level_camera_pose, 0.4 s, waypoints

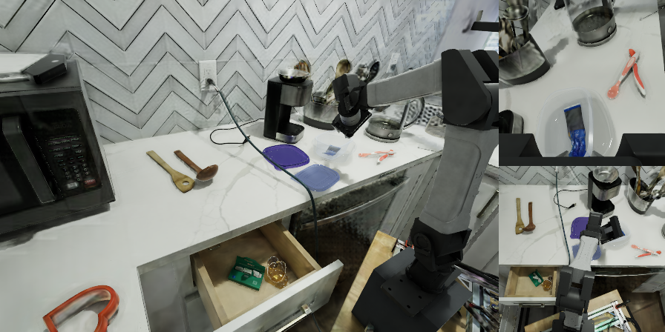R 348 342 781, 46 53 72, 67 33 -67, 28. Camera 474, 3 53 85, 100 -5 0
R587585445546553572567533433028

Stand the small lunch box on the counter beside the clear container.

R595587457557543570568523430032
